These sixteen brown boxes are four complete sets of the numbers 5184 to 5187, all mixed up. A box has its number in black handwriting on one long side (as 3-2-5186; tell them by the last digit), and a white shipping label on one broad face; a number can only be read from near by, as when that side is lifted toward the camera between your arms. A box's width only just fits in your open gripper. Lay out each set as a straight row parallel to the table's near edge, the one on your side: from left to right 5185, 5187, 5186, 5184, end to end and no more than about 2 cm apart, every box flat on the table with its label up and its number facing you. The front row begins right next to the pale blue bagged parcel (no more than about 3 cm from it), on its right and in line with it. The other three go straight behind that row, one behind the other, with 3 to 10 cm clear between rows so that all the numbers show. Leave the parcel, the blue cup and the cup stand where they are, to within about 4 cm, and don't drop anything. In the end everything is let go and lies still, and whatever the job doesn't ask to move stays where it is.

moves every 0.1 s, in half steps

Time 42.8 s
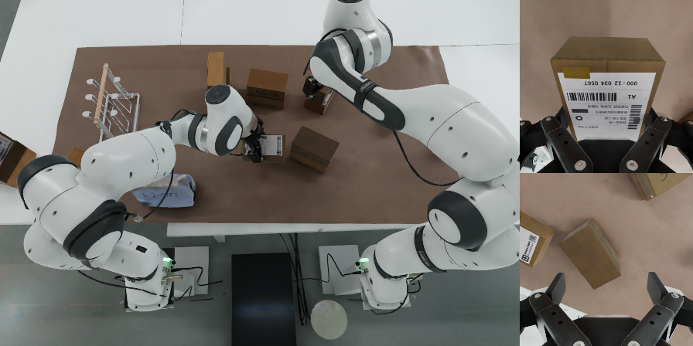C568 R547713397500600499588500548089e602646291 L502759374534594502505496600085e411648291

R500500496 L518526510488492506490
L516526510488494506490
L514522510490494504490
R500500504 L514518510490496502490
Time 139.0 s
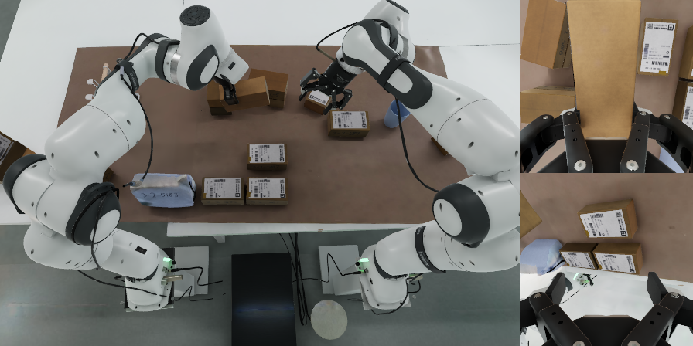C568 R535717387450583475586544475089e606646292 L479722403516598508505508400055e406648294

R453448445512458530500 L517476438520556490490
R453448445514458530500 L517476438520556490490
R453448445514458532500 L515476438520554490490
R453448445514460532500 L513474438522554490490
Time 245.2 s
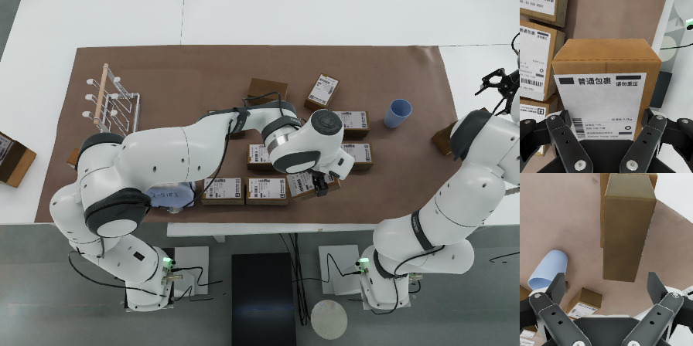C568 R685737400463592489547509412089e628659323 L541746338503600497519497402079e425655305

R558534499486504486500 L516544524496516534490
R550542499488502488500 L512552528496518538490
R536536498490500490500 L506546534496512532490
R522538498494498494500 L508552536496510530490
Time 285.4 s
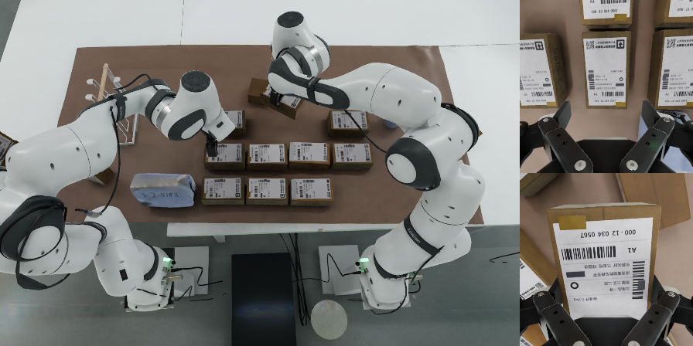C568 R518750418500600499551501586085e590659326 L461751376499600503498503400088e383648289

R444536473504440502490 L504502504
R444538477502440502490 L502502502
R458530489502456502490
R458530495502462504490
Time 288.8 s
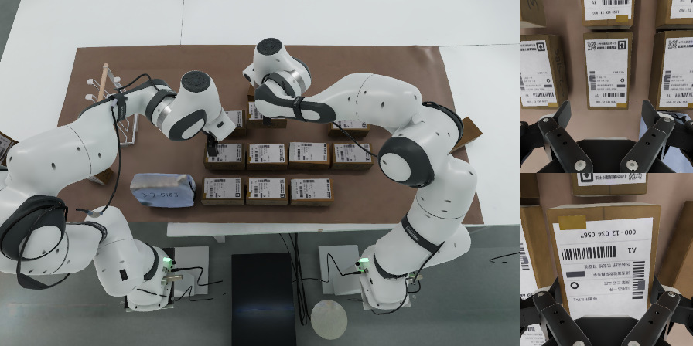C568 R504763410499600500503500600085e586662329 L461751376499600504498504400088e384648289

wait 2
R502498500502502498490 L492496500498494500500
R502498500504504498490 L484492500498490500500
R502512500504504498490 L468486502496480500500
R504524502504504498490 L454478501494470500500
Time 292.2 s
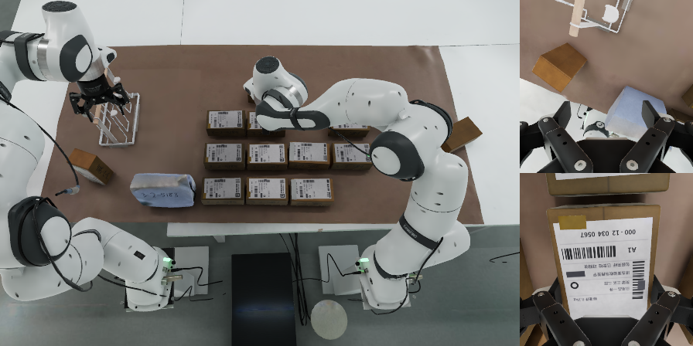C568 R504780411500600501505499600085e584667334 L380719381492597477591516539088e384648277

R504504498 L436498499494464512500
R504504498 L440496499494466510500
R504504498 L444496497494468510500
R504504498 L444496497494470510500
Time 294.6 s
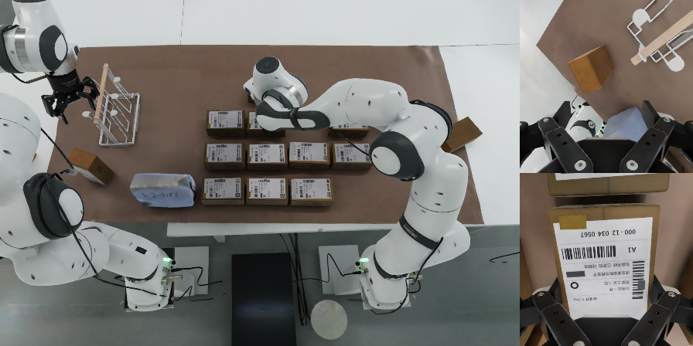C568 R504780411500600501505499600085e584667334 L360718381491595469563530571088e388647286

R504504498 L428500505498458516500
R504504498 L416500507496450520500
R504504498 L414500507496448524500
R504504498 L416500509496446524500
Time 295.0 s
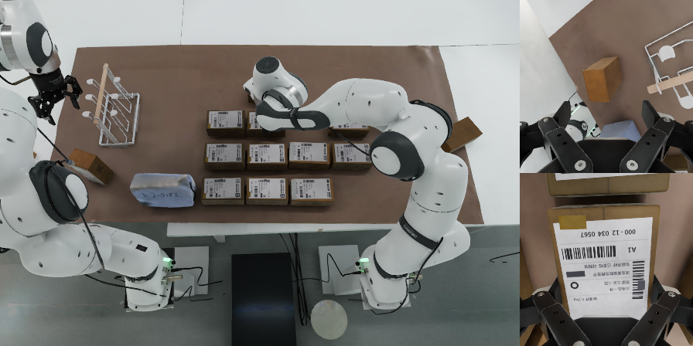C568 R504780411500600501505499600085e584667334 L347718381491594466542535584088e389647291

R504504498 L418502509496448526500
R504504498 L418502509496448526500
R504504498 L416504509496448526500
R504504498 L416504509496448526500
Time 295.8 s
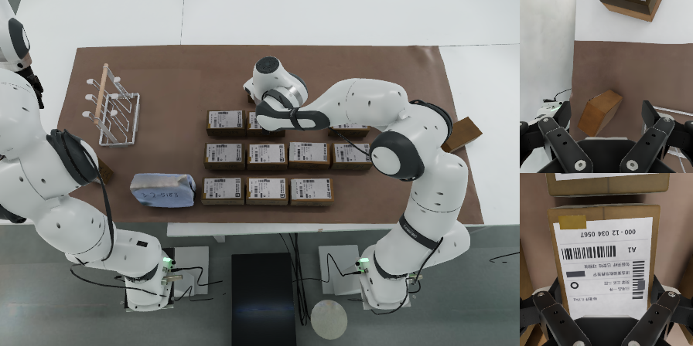C568 R504780411500600501505499600085e584667334 L322721382487590458487541590088e389651308

R504504498 L418510511498448528500
R504504498 L418510513500448528500
R504504498 L420512515500448528500
R504504498 L420512517502448528500
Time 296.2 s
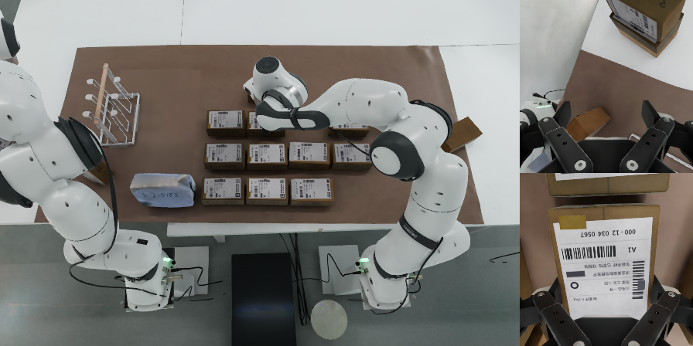C568 R504780411500600501505499600085e584667334 L309722382485587453459538583088e388655318

R504504498 L422514519502448528500
R504504498 L422514519504448528500
R504504498 L422514517504448528500
R504504498 L420512517504448528500
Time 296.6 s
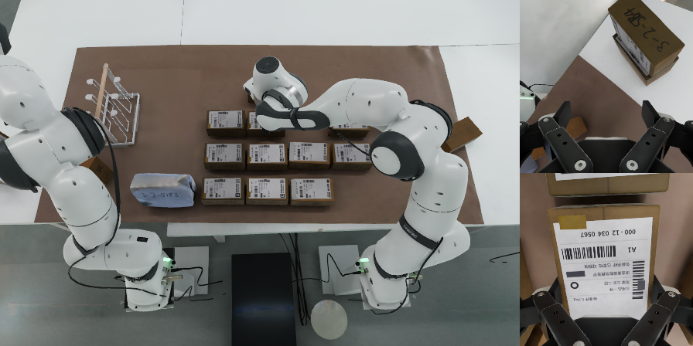C568 R504780411500600501505499600085e584667334 L297724383484585450435529570088e385661327

R504504498 L420512517504448528500
R504504498 L418512517504450530500
R504504498 L418512517502450532500
R504504498 L418512517502450532500
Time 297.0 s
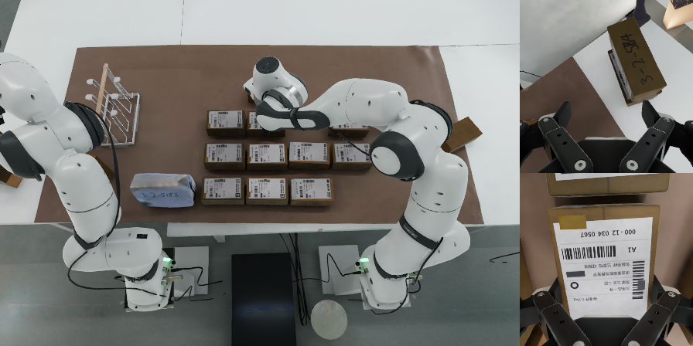C568 R504780411500600501505499600085e584667334 L285726383484583446417518552088e379669336

R504504498 L422514515504454530500
R504504498 L428516513504458528500
R504504498 L448510513504470520500
R504504498 L462512506504478516500
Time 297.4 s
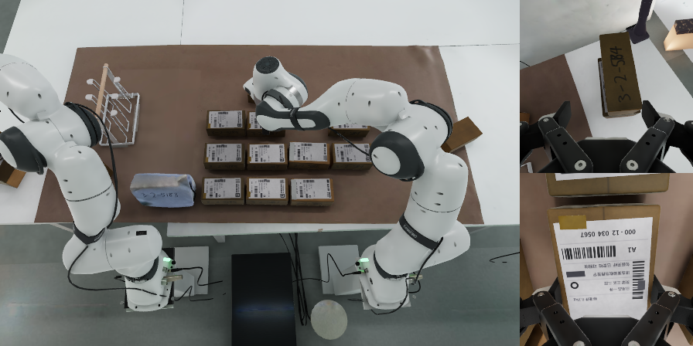C568 R504780411500600501505499600085e584667334 L275729383484580443407507536088e372678343

R504504498 L470514504504482514500
R504504498 L476514500506484512500
R504504498 L482514498508488508500
R504504498 L484514498508490506500
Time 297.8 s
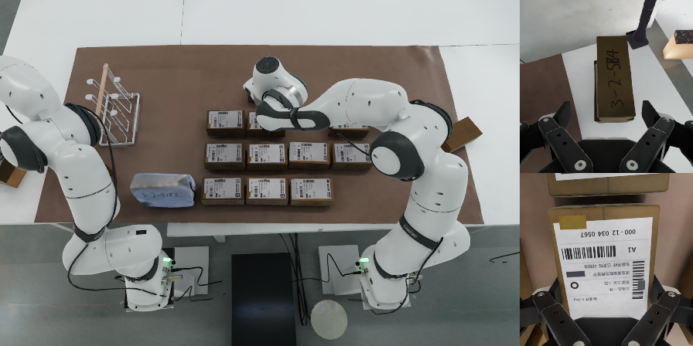C568 R504780411500600501505499600085e584667334 L272731382484579441405503530088e371681344

R504504498 L486516498508494504500
R504504498 L486518498508494504500
R504504498 L488520496508496504500
R504504498 L490522494508496504500
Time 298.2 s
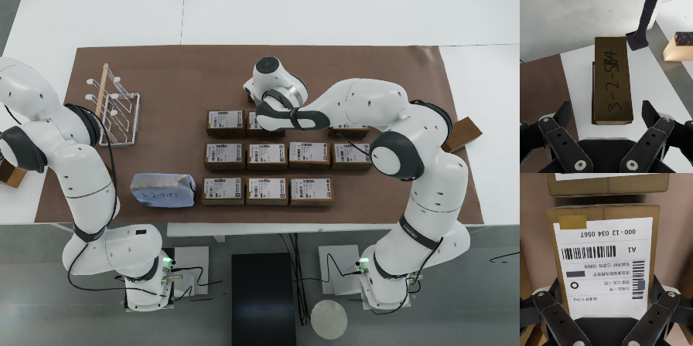C568 R504780411500600501505499600085e584667334 L271733381484579440404503529088e370681344

R504504498 L494520496510496504500
R504504498 L496514498510496502500
R504504498 L500508500508496502500
R504504498 L502504502508496502500
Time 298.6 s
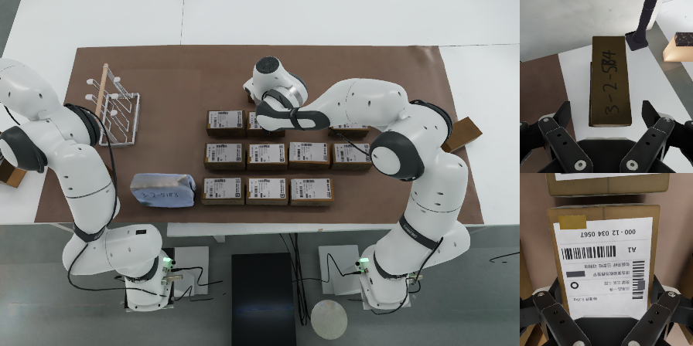C568 R504780411500600501505499600085e584667334 L270734380484579440404502529088e370681344

R504504498 L502504504510496502500
R504504498 L502504504510496502500
R504504498 L504504502508498502500
R504504498 L506500500
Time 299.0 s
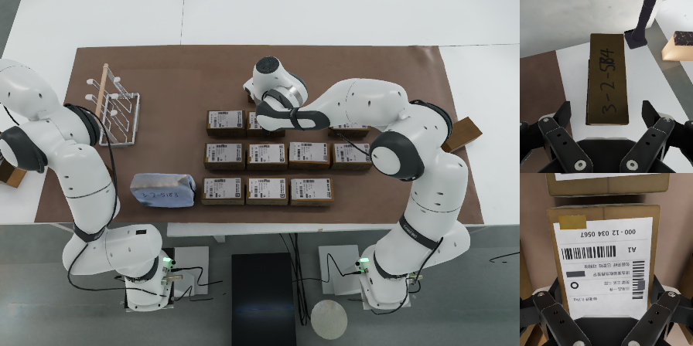C568 R504780411500600501505499600085e584667334 L269735381483580442404500528088e370681344

R504504498 L510498500
R504504498 L510496500
R504504498 L506496500
R506504498 L502498498
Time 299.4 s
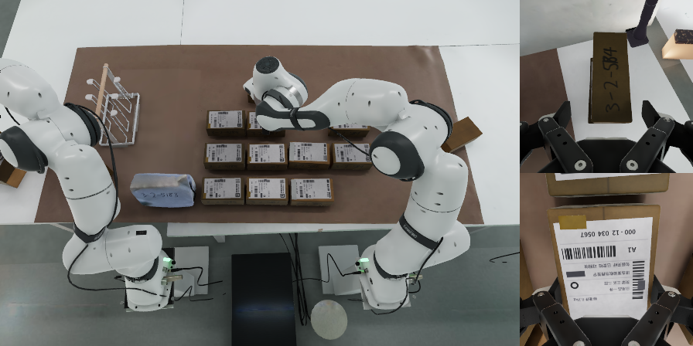C568 R504780411500600501505499600085e584667334 L270735381484581443404500528088e372679343

R504504498
R504504498
R504504498
R506504498
R506504498
R506504498
R504504498
R506504498
R506504498
R506504498
R506504498
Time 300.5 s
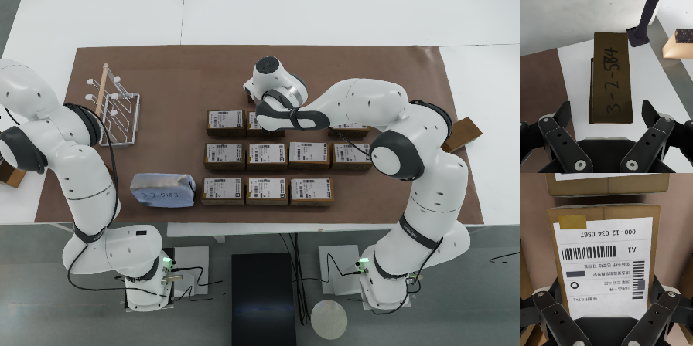C568 R504780411500600501505499600085e584667334 L270735380484581444404500528088e372678343

R506502496500500498514
R506502494
R506494492 L494498498
R506486490 L490498494
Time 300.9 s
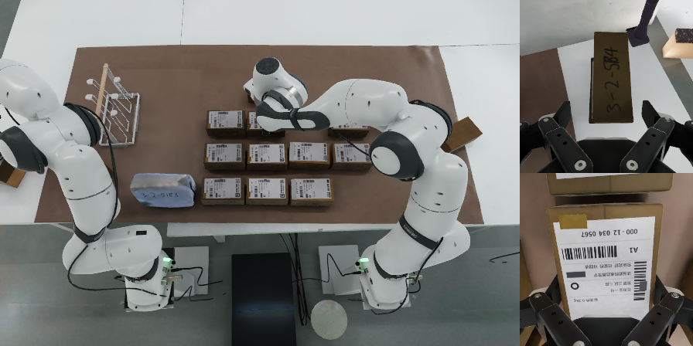C568 R504781410500600501504499600089e584667334 L271735380484581444404500528088e372678343

R506460490500500500500 L486512482
R506438490498498502500 L484528472
R508410490494496508500 L484540462
R510390486490494512500 L485546456
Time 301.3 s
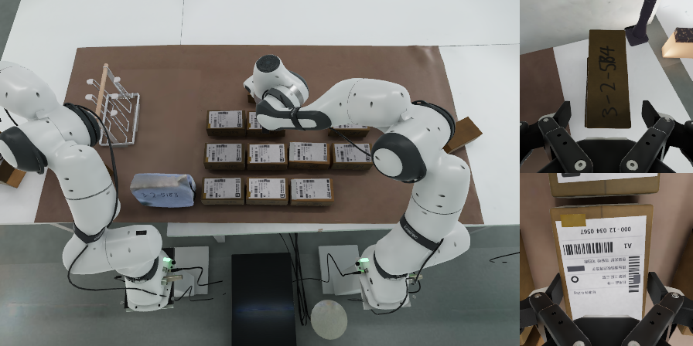C568 R503776411499600503505497600089e585665332 L268739379484581444404500528088e372678343

R512396482486494514500 L491536458
R516392480482490518500 L498528462
R514390478480488520500 L502520464
R514386476478484524500 L504518466
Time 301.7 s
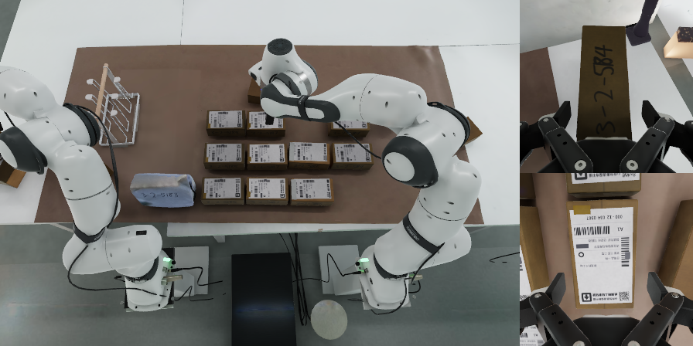C568 R506763412491600499503501600089e589661328 L266745375484581444404501528088e372678343

R512380476478484528500 L506508470
R508376476478482530500 L508500476
R506376476478482532500 L508492482
R502398476482484526500 L508488486
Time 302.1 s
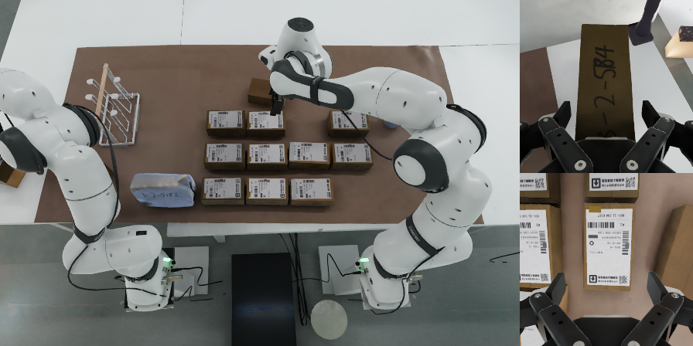C568 R508748412479597492498508600089e593657324 L266747373484581444404501528088e372677342

R500398476482484528500 L508488486
R500394474482482530500 L506490488
R500382474480480534500 L506494492
R500400476484482528500 L502498494
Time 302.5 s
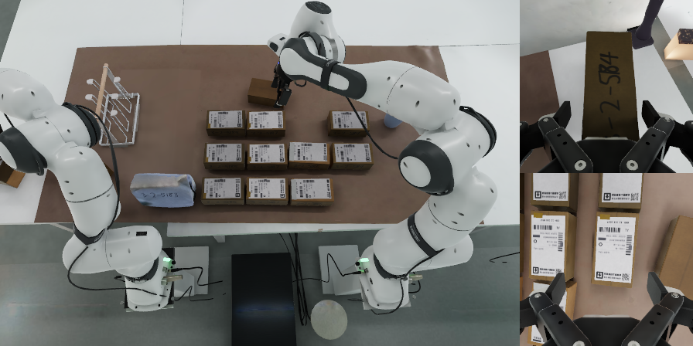C568 R510737412469594485493513599089e596656322 L267746372484581443404500528088e374675341

R506396476484482530500
R510394472484480536500
R514388472482480538500
R522380474484480540500
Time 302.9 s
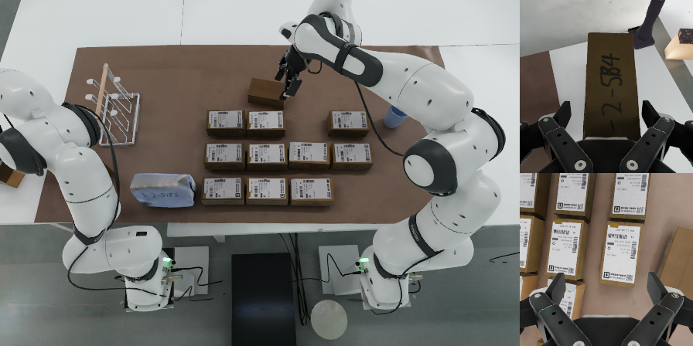C568 R513727411459588478487518598089e598655321 L267746371484581444404500528088e374675341

R526376474485480542500
R524380472487480542500
R520388472488480540500
R516400472490482536500
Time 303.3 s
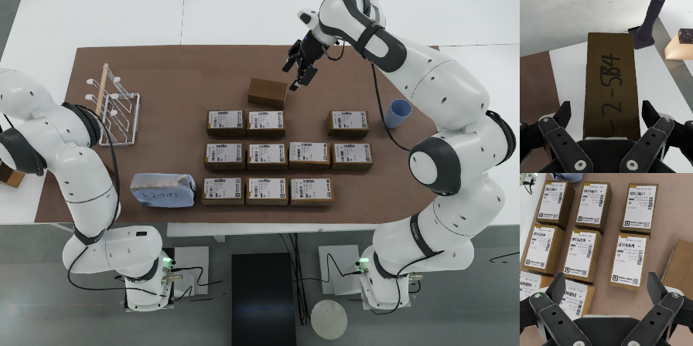C568 R519715411447580471480522596089e602654320 L267746371484581444404500528088e374675341

R510410472492484532500
R506420472494484528500
R502428474496486524500
R498432474498486522500
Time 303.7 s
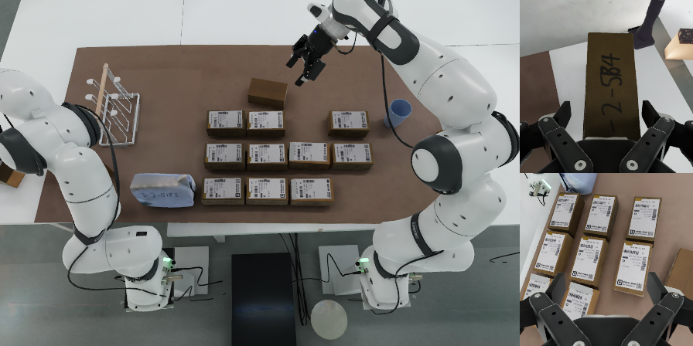C568 R521709411442575468477523595089e603654320 L267746371484581444404500528088e374675341

R498436474498486522500
R498436474498486522500
R500436474498486522500
R500436476498488522500
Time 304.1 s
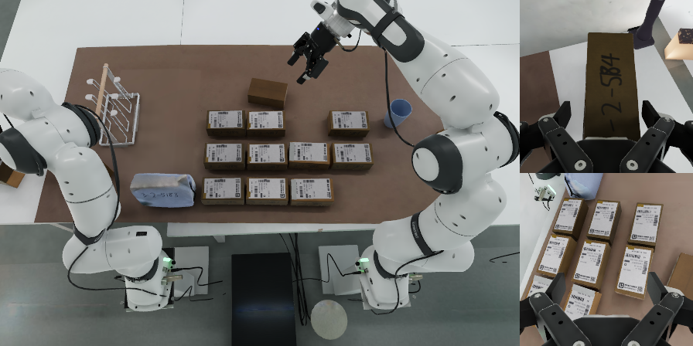C568 R522706410440573466475523594089e604654320 L267746371484581444404500528088e374675341

R498438476498488520500
R496444476500488518500
R494448476500488516500
R492452476500488516500
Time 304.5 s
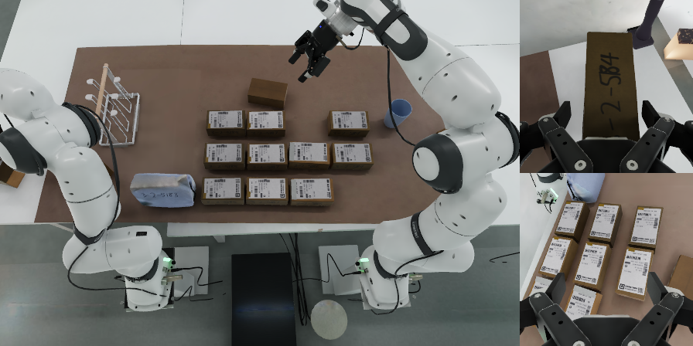C568 R523705410439572466475523594089e604654320 L267746372483581444404500528088e374675341

R492452476500488516500
R492454476500488516500
R492454476500488516500
R496460480500492512500
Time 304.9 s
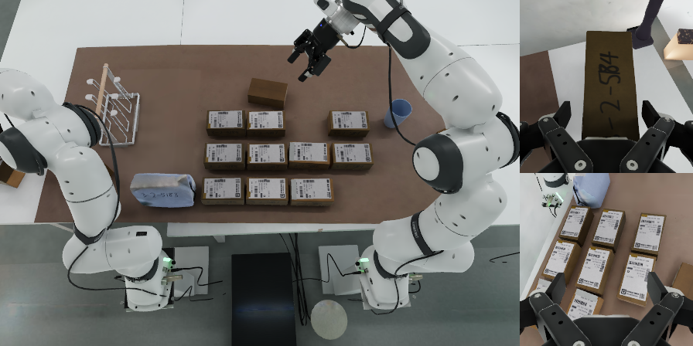C568 R522702409437569464471522593089e604654320 L267746372483581443404500528088e374675341

R498474486500494508500
R500486492
R498498496
R498504500
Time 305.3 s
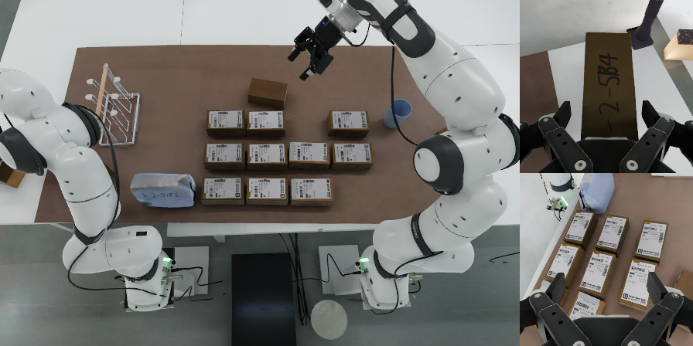C568 R522698407436568463468521592089e604654319 L267746372483581443404500528088e374675341

R498504500
R498504500
R498504500
R498504500
R498504500
R498504502
R498504502
R500504502
R500504502
R500504502
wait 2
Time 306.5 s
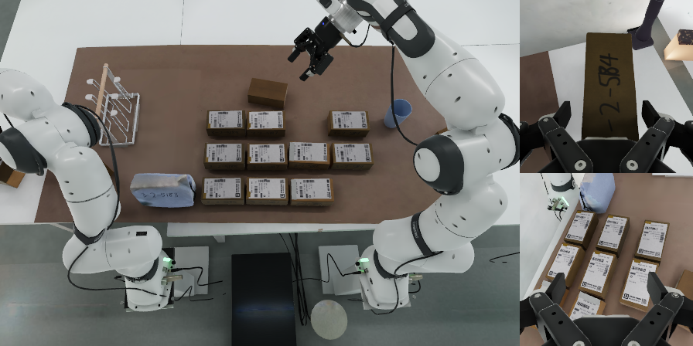C568 R522699407436567462468521592089e604654319 L267746371484581443404500528088e374675341

hold
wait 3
L502500502500502500460
L502500502500502500460
L502498502500502500460
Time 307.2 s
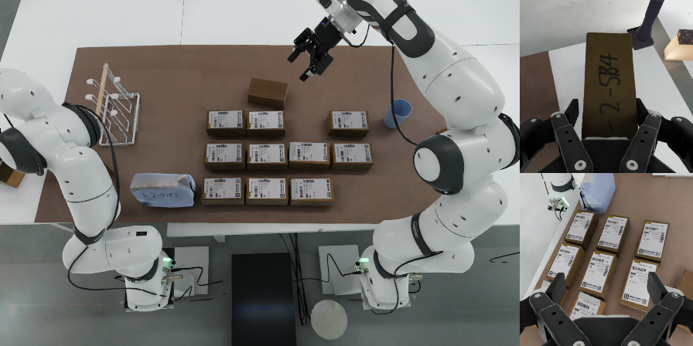C568 R522699407436567462468521592089e604654319 L267746371483581443404500528064e374675341

L502498502500502500460
L500498500500502500460
L500498500500502500460
L500490500500502500460
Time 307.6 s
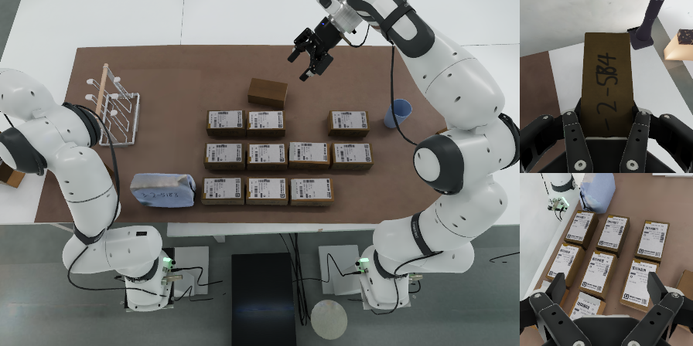C568 R522699407436567462468521592089e604654319 L267746372483581443404500528055e374675341

L500482500500502500460
L504468500500504498490
L508454498502506496490
L522442498502512490490
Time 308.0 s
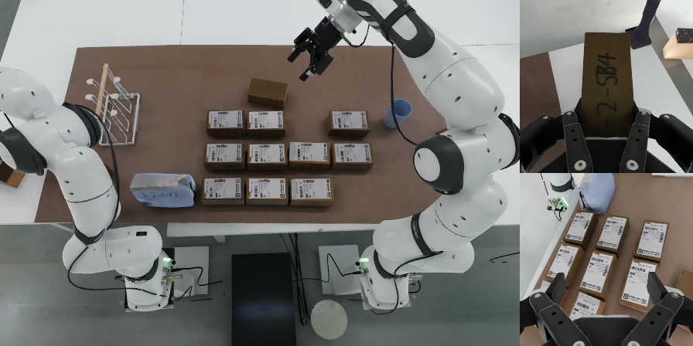C568 R522699407436567463468521592089e604654319 L267744373483581444405501530055e374675341

L534434496504516484490
L552434495506526478490
L566440495508532472490
L578448493510538468490
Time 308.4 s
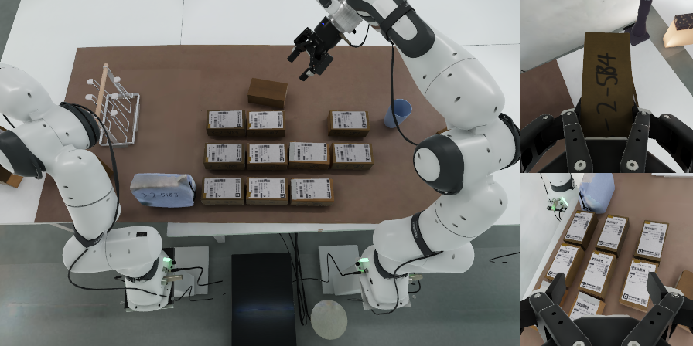C568 R522699407436567463468521592089e604654319 L272735374484583447410509542055e376670337

L588460491512542466490
L594466491512544466490
L596468489514546466490
L598470491514548466490
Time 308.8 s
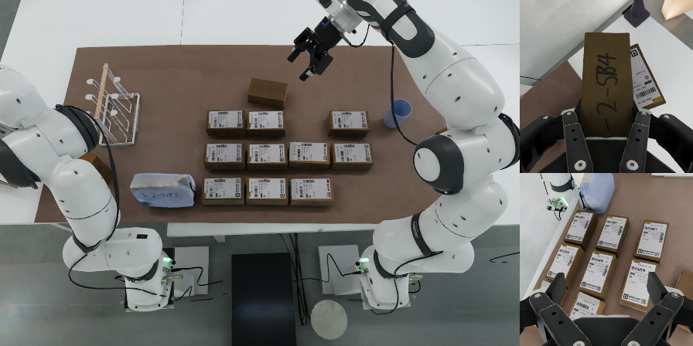C568 R522699407436567463468521592089e604654319 L283729375486587453424521561055e381662328

L596470491514548466490
L594470491514550468490
L594470491514550470490
L594470489516550470490
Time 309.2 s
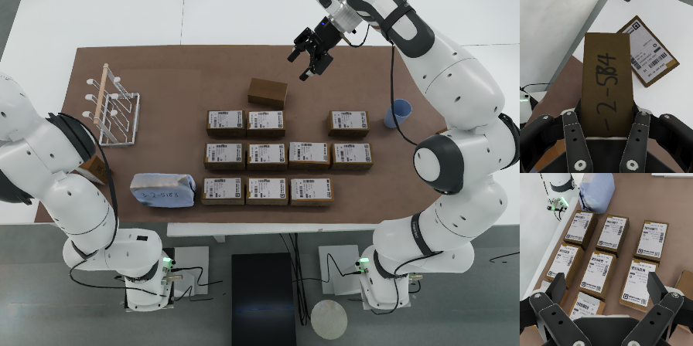C568 R522699407436567463468521592089e604654319 L294725376489591461444527579055e384655318

L596470489516550472490
L594468489516552472490
L594468489516552474490
L594468489516552476490
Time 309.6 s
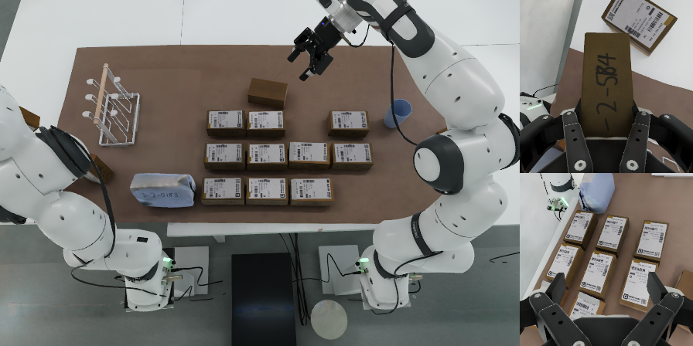C568 R522699407436567463468521592089e604654319 L306720377493595469470528591055e386651307

L594468487516552478490
L594468487516554478490
L594468487518554480490
L592468487518554480490
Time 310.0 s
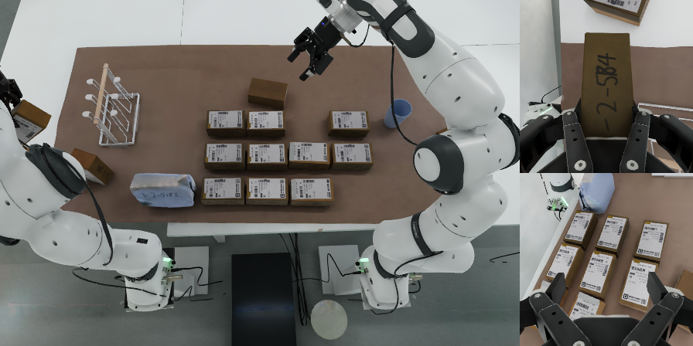C568 R522699407436567463468521592089e604654319 L317715378496597477498523597055e387648295

L592468487518554482490
L592470489520554484490
L592470489520554484490
L592470491520554484490
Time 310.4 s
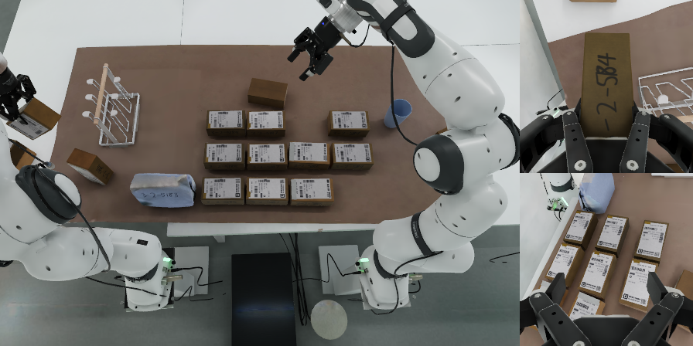C568 R522699407436567463468521592089e604654319 L329710378498599484525516596055e387647285

L590470491522554486490
L592472493522554486490
L594474495524554486490
L594478497524554488490
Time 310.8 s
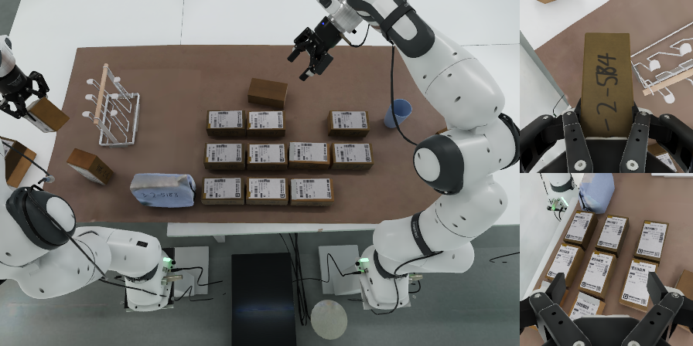C568 R522699407436567463468521592089e604654319 L339705379500600491551507586055e386648275

L596482499526554488490
L598490499526554488490
L600496501528554488490
L598500499528552490490
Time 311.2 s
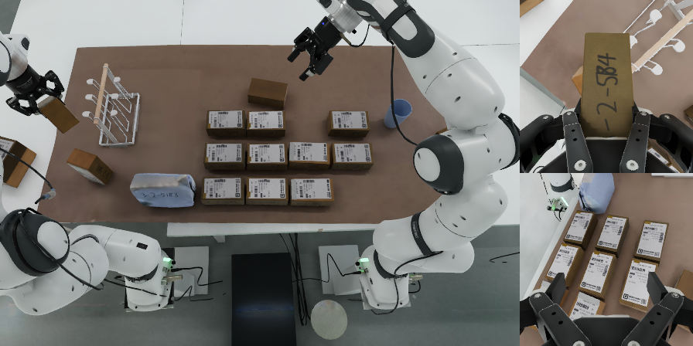C568 R522699407436567463468521592089e604654319 L351703380502600499572499569055e384649267

L590500499526546490490
L580500497522540490490
L560500495518526490490
L552500495516522492490
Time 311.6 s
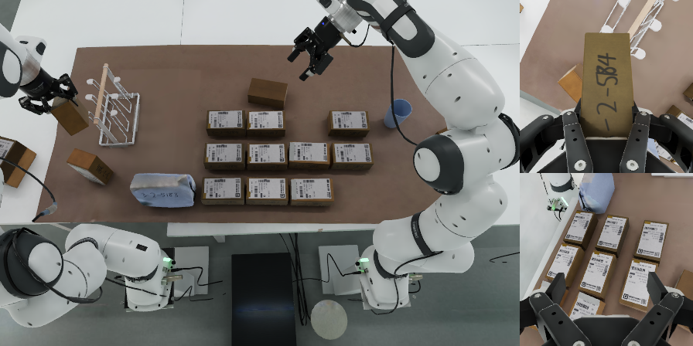C568 R522699407436567463468521592089e604654319 L359703380504600505583494555055e382651260

L548500497516518492490
L548498499516518492490
L546498497516518492490
L546498497514516492490
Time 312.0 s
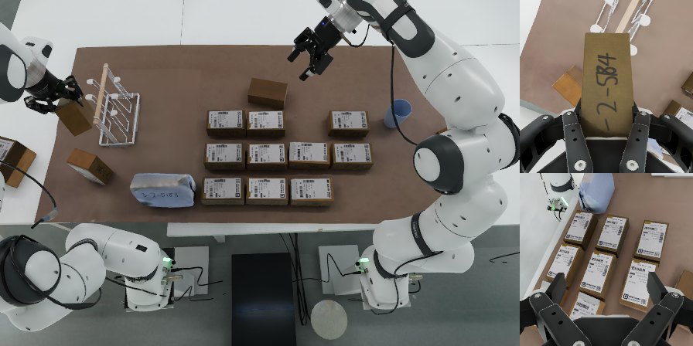C568 R522699407436567463468521592089e604654319 L362704380505600508588492548055e381652258

L544498495514516492490
L544496497514516492490
L538496498512512492490
L532496496512508492490
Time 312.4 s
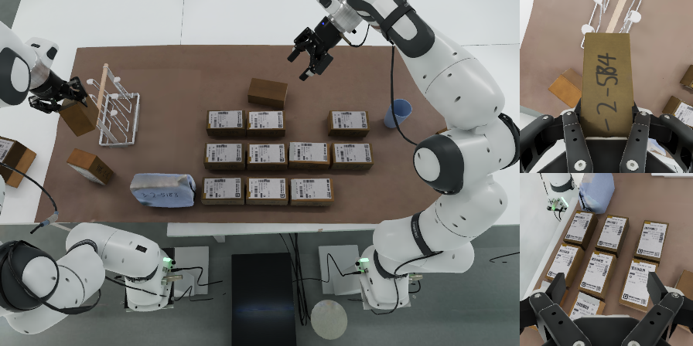C568 R522699407436567463468521592089e604654319 L365704380505599509590491542055e381653256

L528496496510504492490
L524496496510504492490
L524496496510502492490
L524496496510502492490
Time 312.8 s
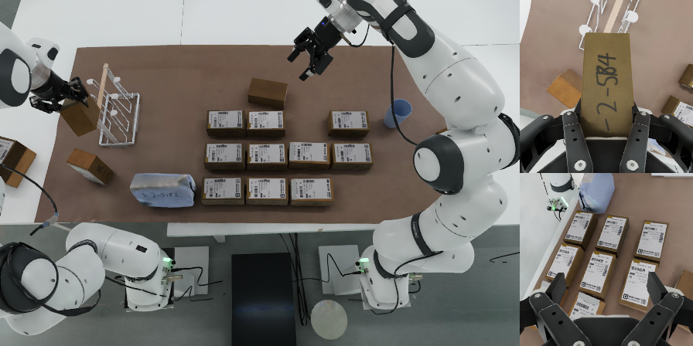C568 R522699407436567463468521592089e604654319 L366704381506599511591490541055e380653255

L522496494508502492490
L516498494506502494490
L508498496
hold
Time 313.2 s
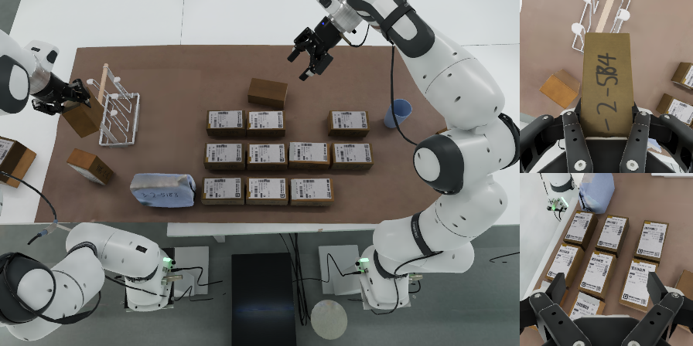C568 R522699407436567463468521592089e604654319 L369703379509599514591486539055e379655252

hold
L498502506
L498502506
L498502506
L496502506
L496502504
L496502504
L496502504
L496500504
L498500504
